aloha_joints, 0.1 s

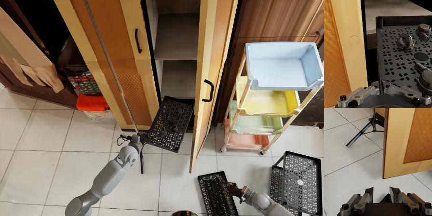R joints 11 3 -79 113 57 -2 -18, 400 -210 337, 45 65 -62, 82 -57 0, 28. L joints -3 -28 28 -104 -94 41 -27, 664 228 563, 80 -24 -55, -29 -96 0, 4. Camera -6 -2 1839, 55 11 -83, 7 -99 -9
[-0.056, -0.483, 0.485, -1.813, -1.642, 0.715, -0.474, 0.04, 0.191, 0.060, -1.373, 1.976, 0.988, -0.043, -0.308, 0.29]

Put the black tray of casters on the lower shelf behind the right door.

[-0.101, -0.586, 0.512, -1.714, -1.629, 0.725, -0.509, 0.00, 0.191, 0.060, -1.373, 1.976, 0.988, -0.043, -0.308, 0.30]
